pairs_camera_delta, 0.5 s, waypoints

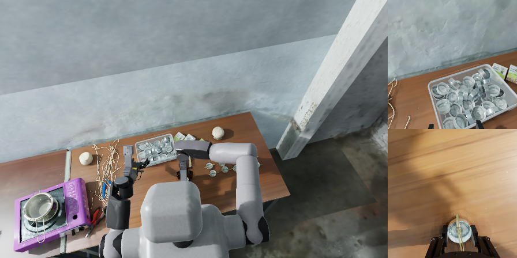R -49 286 1317, 2 67 74, -100 0 3, 37. L -291 169 1257, 6 -32 95, 100 2 -5, 70. Camera 1269, -3 -56 -83

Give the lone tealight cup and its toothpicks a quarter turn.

R: position x=-1 y=-1 z=+2 rotation rx=-0.2 ry=-7.6 rz=-11.4 grip=-4
